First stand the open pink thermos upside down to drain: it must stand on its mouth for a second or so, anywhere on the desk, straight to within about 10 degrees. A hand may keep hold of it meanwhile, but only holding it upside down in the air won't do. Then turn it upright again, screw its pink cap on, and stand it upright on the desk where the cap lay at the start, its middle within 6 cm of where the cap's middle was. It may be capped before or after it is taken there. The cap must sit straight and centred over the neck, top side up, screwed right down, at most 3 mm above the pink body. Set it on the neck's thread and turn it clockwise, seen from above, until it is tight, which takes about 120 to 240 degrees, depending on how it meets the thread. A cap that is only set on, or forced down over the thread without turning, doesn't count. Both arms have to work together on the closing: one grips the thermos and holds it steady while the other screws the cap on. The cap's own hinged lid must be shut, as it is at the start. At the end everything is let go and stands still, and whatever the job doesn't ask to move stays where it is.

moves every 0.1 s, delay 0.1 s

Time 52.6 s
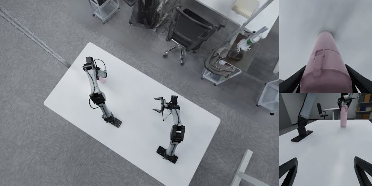C578 R534844296401507514515504599097 L406835360499600503491503400062

R505494507508502497500 L499519496494499500490
R505496504505502498500 L499518496494499499490
R505495504505502498500 L499518496494499499490
R505495503505501498500 L499518496494499499537
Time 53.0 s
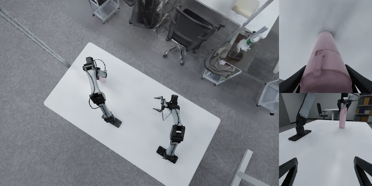C578 R534844297401507515515502599097 L406835360499600503491503400062

R505493503505501498500 L499518496494499499537
R505492505508501497500 L499517496494499499529
R506491508511501497500 L498516497495499500500
R506491509512501497500 L498514498495499500500
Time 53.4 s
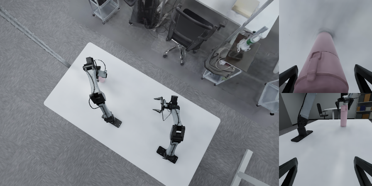C578 R534844295401507514515508599097 L406836360500600502491502400098

R506492510512502497500 L498513498495499500500
R506493509511502497500 L498511498496499500500
R505494507507502498500 L498496499499499501500
R505495504504502498500 L498482499502499502500
